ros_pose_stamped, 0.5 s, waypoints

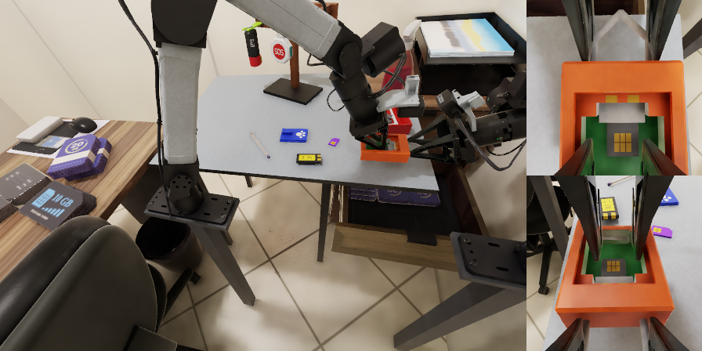R 223 -157 55, -3 91 -41, 100 3 -1, 40. L 224 -84 62, 3 -51 -86, -100 -2 -2, 30. Camera -241 4 438, 62 29 -73, 28 -95 -14
right_pose: {position: {x: 0.2225, y: -0.1569, z: 0.0550}, orientation: {x: -0.588, y: -0.601, z: -0.376, w: 0.390}}
right_gripper: {position: 0.0402}
left_pose: {position: {x: 0.2242, y: -0.0840, z: 0.0622}, orientation: {x: 0.687, y: -0.677, z: 0.195, w: 0.178}}
left_gripper: {position: 0.0300}

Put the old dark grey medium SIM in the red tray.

right_pose: {position: {x: 0.2226, y: -0.1573, z: 0.0542}, orientation: {x: -0.585, y: -0.602, z: -0.378, w: 0.392}}
right_gripper: {position: 0.0000}
left_pose: {position: {x: 0.2229, y: -0.0870, z: 0.0515}, orientation: {x: 0.691, y: -0.676, z: 0.191, w: 0.171}}
left_gripper: {position: 0.0292}
